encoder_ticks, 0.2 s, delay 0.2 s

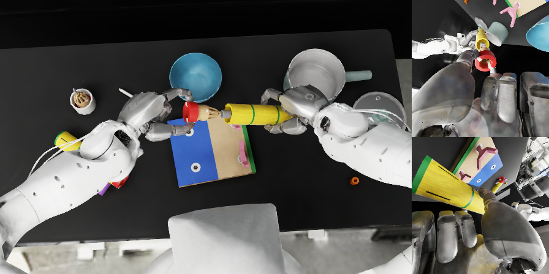R joints 136 -52 -67 107 -59 -20 2, 464 -166 174, 6 49 -87, -100 3 -5, 45, tips -59 -64 200, -56 -121 200, -30 -76 98, -10 -80 92, 9 -86 81. L joints 104 -53 -26 107 -52 -22 0, 465 32 253, 0 -81 -59, 100 -3 5, 45, tips -49 70 195, -50 126 196, -25 80 96, -5 82 91, 13 87 82. Camera 124 27 1283, 26 -3 -96, -11 -99 0
3598,1452,1281,3266,1377,1819,2069,45,-59,-64,200,-56,-121,200,-30,-76,98,-10,-80,92,9,-86,81,3234,1444,1754,3265,1456,1798,2046,45,-49,70,195,-50,126,196,-25,80,96,-5,82,91,13,87,82

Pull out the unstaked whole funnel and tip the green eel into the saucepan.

3597,1445,1274,3260,1371,1820,2078,37,-59,-64,200,-56,-121,200,-30,-76,98,-10,-80,92,9,-86,81,3239,1432,1754,3268,1456,1807,2052,37,-49,70,195,-50,126,196,-25,80,97,-5,82,91,13,87,82
